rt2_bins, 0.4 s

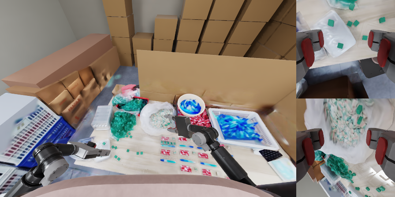R 542 -184 133, 57 37 -73, -72 -21 -66, 105. L 317 341 135, 28 -11 -95, -37 -93 0, 106. Base. Camera 79 -1 943, 68 -1 -73, -1 -100 1

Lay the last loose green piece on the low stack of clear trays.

0 128 128 128 128 128 128 0 130 108 106 129 135 142 0 128 128 128
